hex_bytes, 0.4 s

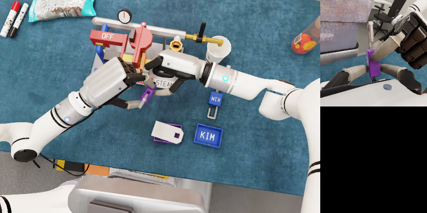R -27 547 171, -68 33 -65, -73 -25 64, 18, tips -4 76 124, -2 119 130, -9 86 77, -27 85 72, -46 91 69. L -37 533 153, 83 53 -15, 50 -60 63, 39, tips -2 66 135, 0 128 143, 10 86 85, 28 87 81, 46 93 78. Camera 755, -1 97 22, 100 1 0

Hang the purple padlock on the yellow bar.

8047FB80A8108047F8FFF8008008008008008008008008008008008008008008007FB7FF8028008008005837FE7B58097FB84980B800800800800800800800800800
